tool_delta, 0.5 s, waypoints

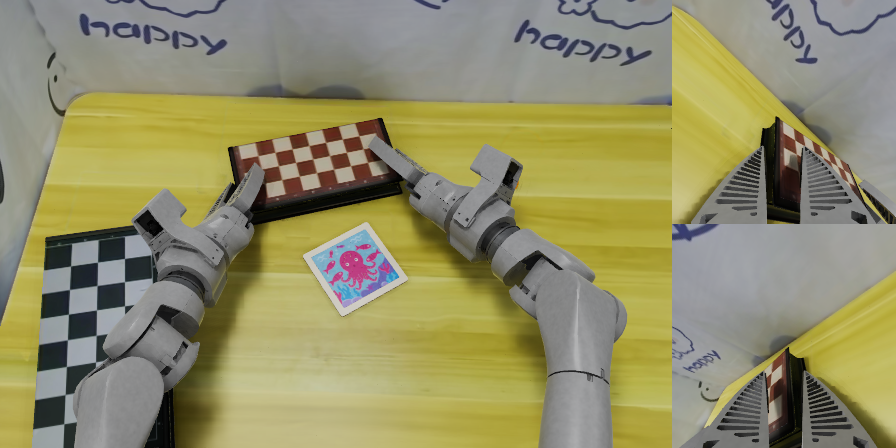R 80 822 610, -54 29 79, 63 76 15, 46. L -136 823 555, 20 39 90, 71 -69 15, 47. Camera 861, 0 86 51, 100 0 0

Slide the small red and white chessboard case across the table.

R494501504499500499486 L499502505500501500486
